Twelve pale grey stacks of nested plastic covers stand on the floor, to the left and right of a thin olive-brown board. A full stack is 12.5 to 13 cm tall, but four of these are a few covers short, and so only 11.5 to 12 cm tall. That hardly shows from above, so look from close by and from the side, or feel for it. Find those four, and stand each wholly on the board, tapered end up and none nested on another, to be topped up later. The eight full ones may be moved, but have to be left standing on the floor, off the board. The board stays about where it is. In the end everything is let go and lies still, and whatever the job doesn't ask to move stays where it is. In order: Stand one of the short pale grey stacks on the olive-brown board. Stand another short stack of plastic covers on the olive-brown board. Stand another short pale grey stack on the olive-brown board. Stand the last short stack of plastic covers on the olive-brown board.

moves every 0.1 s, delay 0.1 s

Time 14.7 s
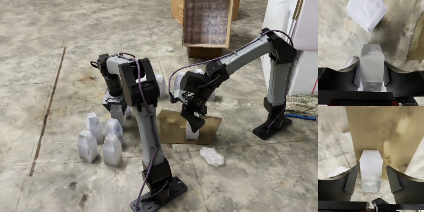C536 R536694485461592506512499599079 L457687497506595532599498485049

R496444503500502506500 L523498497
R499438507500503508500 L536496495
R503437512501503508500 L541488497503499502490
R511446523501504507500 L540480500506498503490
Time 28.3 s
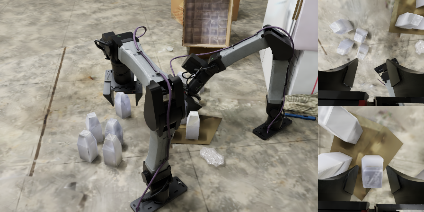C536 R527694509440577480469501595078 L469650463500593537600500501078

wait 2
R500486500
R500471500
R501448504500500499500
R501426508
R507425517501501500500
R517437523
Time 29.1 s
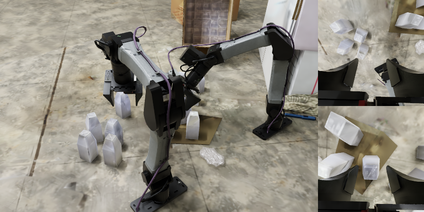C536 R524682510440577479468500595078 L469650463500593537600500501078

R527459533499501495500
R530473537499501494500
R529480537499500495500
R526484537499499496500
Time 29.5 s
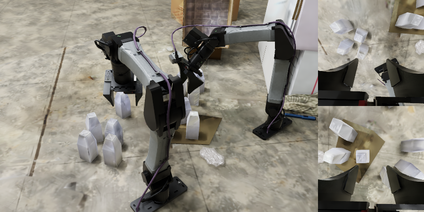C536 R529669521440578482470499595078 L469650463499593537600500501078

R524486537499498497500
R522489538499498497500
R522492537498498497500
R522492537498498497500
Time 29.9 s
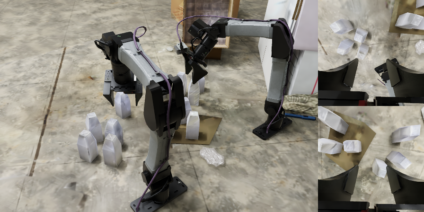C536 R535666535441579483471499596078 L469650463499593537600500501078

R522494536498498497500
R522495536498498497500
R522498535498498497500
R522501535498498497500
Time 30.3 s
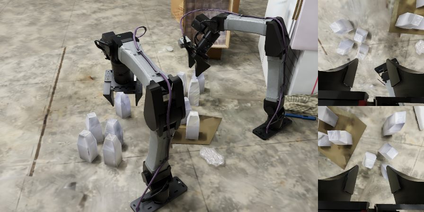C536 R540665549442580484472498596078 L469650463499593537600500501078

R521503531497498497500
R519503528497498498500
R516503522497498498500
R515502518497498498500
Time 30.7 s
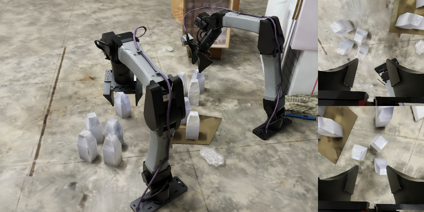C536 R544667561443581484471498596078 L469650463499593537600500501078

R513501514497499498500
R512501512497500498500
R511501510497500498500
R511500509497500498500
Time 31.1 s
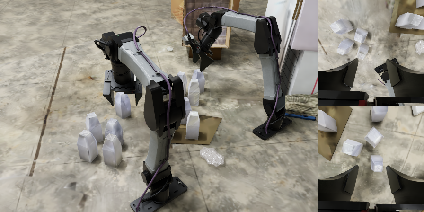C536 R547669566444582484470498595078 L469650463499593537600500501078

R510499508497501498500
R510499506497501498500
R510499506497501498500
R510499506497501498500
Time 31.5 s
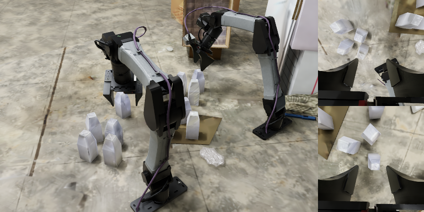C536 R548670569445582484470498595078 L469650463499593537600500501078

R510499507496501498500
R511500506496502498500
R510499503496502498500
R509498500496501498500
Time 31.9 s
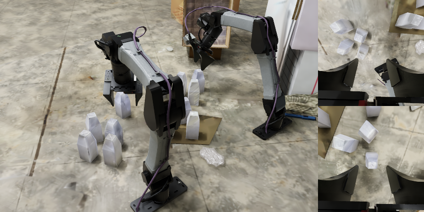C536 R549671572445582485470498595078 L469650463499593537600500501078

R508498499496501499500
R507498498496501499500
R507498498496501499500
R507497498496502499500
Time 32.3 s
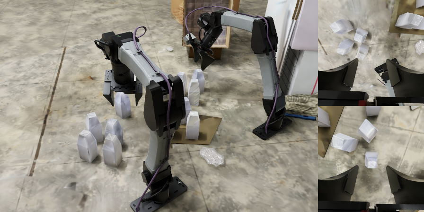C536 R549671572446582484470498595078 L469650463499593537600500501078

R506497498496501499500
R504498498
R502499498
R501501498
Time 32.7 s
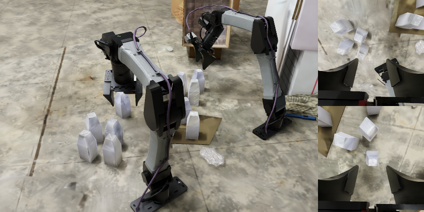C536 R551670572446582483471501596078 L469650463499593537600500501078

hold
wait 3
R499511503
R498523505502500500500
R497536505
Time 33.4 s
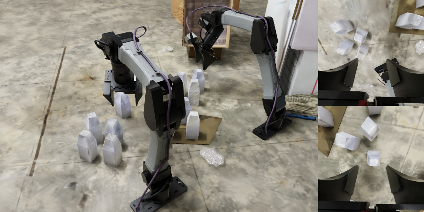C536 R551671572446582482471502596078 L469650463499593537600500501078

R497546506
R496545508503500501500
R495544510505500502500
R495542510505500502500
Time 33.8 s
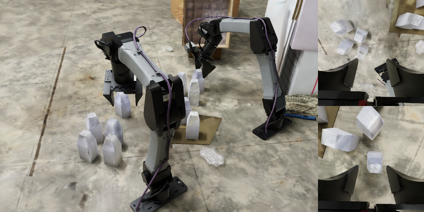C536 R551684571448583480470505595078 L469650463499593537600500501078

R495539509505501502500
R495531509505501502500
R497526508504501502500
R497518507503501501460
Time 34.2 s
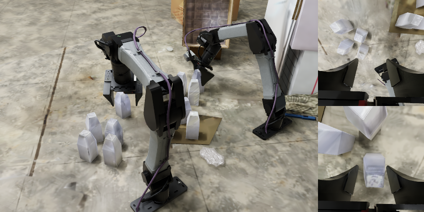C536 R551694572447582481470503595078 L469650463499593537600500501078

R499512505502501501460
R500509503502501500460
R501508501502500500460
R501508501501500500460
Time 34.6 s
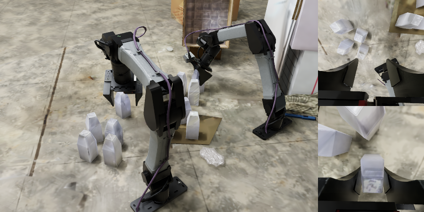C536 R550696573446582482470502596048 L469650463499593537600500501078

R501508501501500500460
R502495499
R503483498
R503473497
R503463497
R502464498
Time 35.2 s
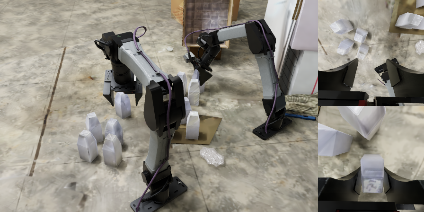C536 R550695573446582481471503596048 L469650463499593537600500501078

R502469499503500500490
R503475498503500500490
R502476498503500501490
R501476500504500501490
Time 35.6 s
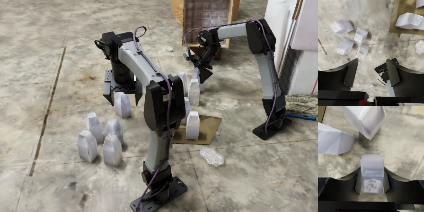C536 R551693572447582480471505595048 L469650463499593537600500501078

R500476501505500502490
R500478501505500502490
R500484501504500501490
R500494501
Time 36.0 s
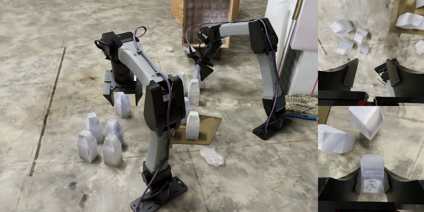C536 R551687572445582482471501596048 L469650463499593537600500501078

R500502500
R501505500
R501505500
R500505500
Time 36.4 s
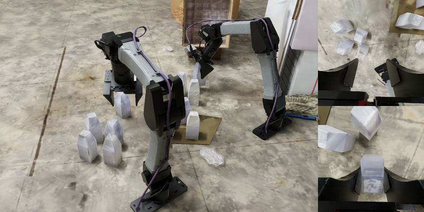C536 R551686573445582484471499596048 L469650463499593537600500501078

R500504499
R500504499
R500504500
R500504500
R500504500
R500504500
R500504500
R500504499
R500504500
R500504499
R500504500
R500504499
R507503490
R514501480
R521497471
R522482469503500503490
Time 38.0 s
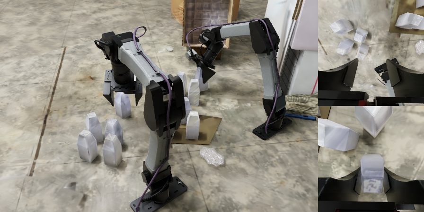C536 R555692568449583479471506595048 L469650463499593537600500501078

R520474471506500505490
R519476470507500505490
R516482466505500504490
R514486464504501504490
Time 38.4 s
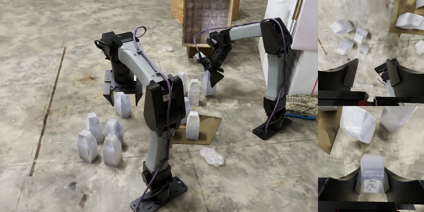C536 R563689556449583480471505596048 L469650463499593537600500501078

R506486462504501503490
R501487459503501503490
R493487459503502503490
R490488460503503503490
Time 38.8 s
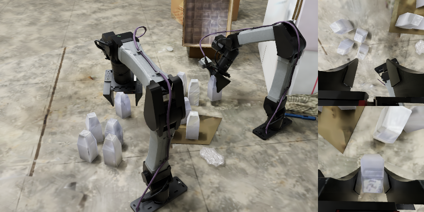C536 R566687542449583479468504595048 L469650463499593537600500501078

R486489462502504503490
R484489464502505503490
R482489465502506503490
R481489465502507503490
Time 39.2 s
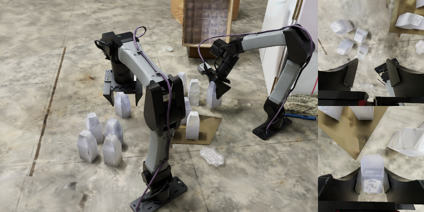C536 R563687528449583478466504594048 L469650463499593537600500501078

R481489465502507503490
R481490466502508503490
R482492470502508504490
R482493473502508504490
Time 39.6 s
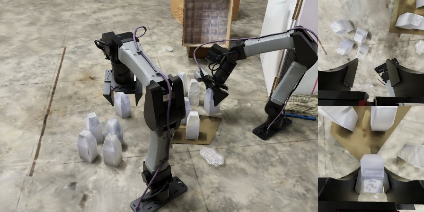C536 R558687514451584478465504594048 L469650463499593537600500501078

R484496480502508505490
R484497484502508506490
R486500489502507506490
R487500493502507506490
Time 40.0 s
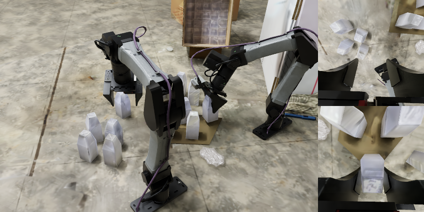C536 R555689505452585479467504594048 L469650463499593537600500501078

R487500497502506507490
R488501500501505507490
R489500501501504506490
R489500502501504506490
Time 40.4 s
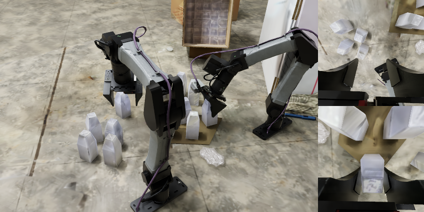C536 R554692503451585481469504595048 L469650463499593537600500501078

R490501502501503505490
R491503501501503505490
R492504501501502504490
R491503501501502505490
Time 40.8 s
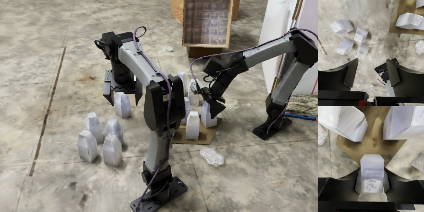C536 R554694503450585481470503595048 L469650463499593537600500501078

R492501502501502504490
R494501501501502503490
R495501501501502502531
R496501501501502502531
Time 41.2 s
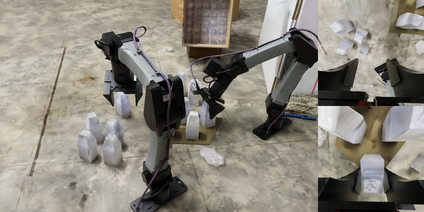C536 R553695503448583481470502595049 L469650463499593537600500501078

R496500501501502502528
R496498501501502503500
R495496501501502503500
R496496501500502502500
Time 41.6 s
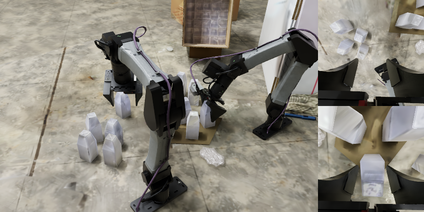C536 R553696503448584482470502595078 L469650463499593537600500501078

R497496501
R498497501
R499497500
R499497500
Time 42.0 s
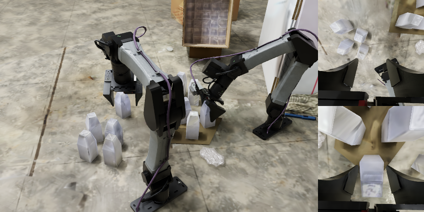C536 R552696503447583483471502596078 L469650463499593537600500501078

R499497500
R499497500
R499497500
R499497500
R499498500
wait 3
R500485501
R500472501
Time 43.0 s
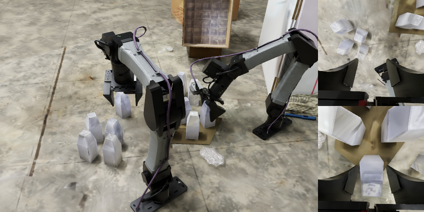C536 R552695503447583483472502596078 L469650463499593537600500501078

R504451506
R509440510
R520441516500499497500
R528449520499498494500
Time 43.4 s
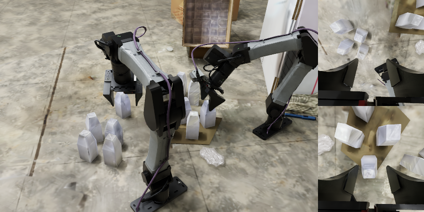C536 R549679506442580485473498596078 L469650463499593537600500501078

R534461519498497492500
R534467516497495492500
R531476512496494493500
R527481509496494494500
